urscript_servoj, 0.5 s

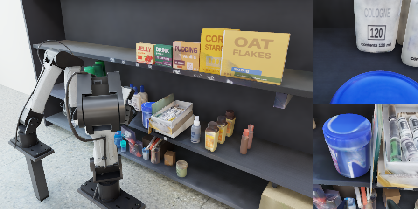R joints 49 59 19 13 41 19, 271 -81 149, 93 9 -34, 10 -100 0, 27. L joints -5 125 28 85 -5 -1, 437 206 42, 98 0 -20, 0 -100 0, 81. Camera -376 -685 565, 74 55 -40, 60 -80 0
servoj([0.8639, 1.0222, 0.3322, 0.2231, 0.7105, 0.3240]) # right
rq_move(186) # right
servoj([-0.0903, 2.1841, 0.4907, 1.4872, -0.0862, -0.0149]) # left
rq_move(43) # left

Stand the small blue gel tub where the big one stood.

rq_move(185) # right
servoj([-0.1133, 1.3658, 0.3417, 0.6380, -0.1033, -0.0382]) # left
rq_move(42) # left
